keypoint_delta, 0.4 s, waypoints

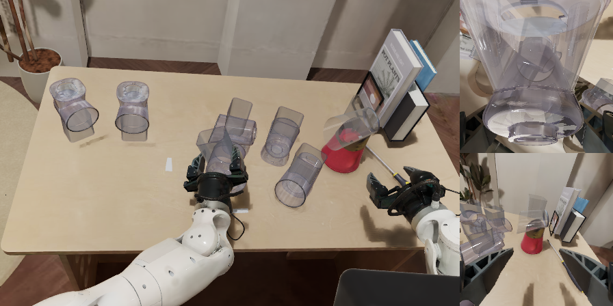R 464 683 538, -11 37 92, 97 -18 18, 85. L 78 729 598, 5 -2 100, -87 50 5, 68. Camera 851, 11 77 63, 99 -14 0

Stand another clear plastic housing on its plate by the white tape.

R500500500500500500500500500 L519504506555460500493525494
